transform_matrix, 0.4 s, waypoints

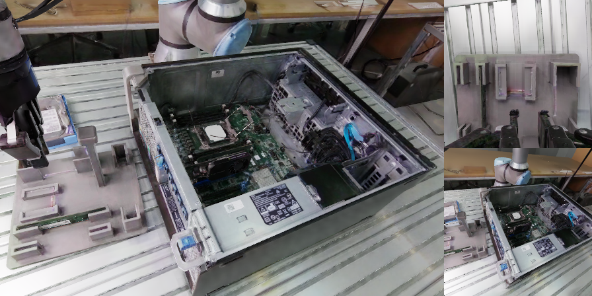R 368 -366 117, 9 0 -100, -99 7 -9, 24. Camera 723 -266 494, -55 38 -74, 42 89 16
matrix: -0.071 -0.993 0.090 0.368 -0.997 0.071 -0.002 -0.366 -0.005 -0.089 -0.996 0.117; gripper: 0.024

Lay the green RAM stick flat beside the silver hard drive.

matrix: -0.071 -0.997 -0.001 0.443 -0.997 0.071 0.003 -0.358 -0.003 0.001 -1.000 0.078
